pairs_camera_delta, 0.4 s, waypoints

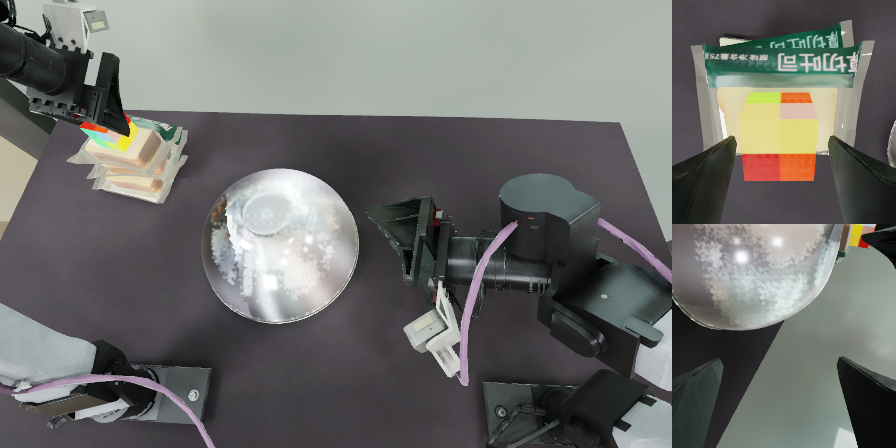R 69 11 442, -87 -1 50, -44 -45 -78, 87. L -375 -165 524, 14 1 99, 97 22 -14, 69. Camera 555, -3 -39 -92

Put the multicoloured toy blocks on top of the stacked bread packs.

R: position x=+0 y=+0 z=+0 rotation rx=+0.0 ry=+0.0 rz=+0.0 grip=+1 | L: position x=-4 y=-18 z=-63 rotation rx=+2.4 ry=-0.4 rz=+0.0 grip=+4
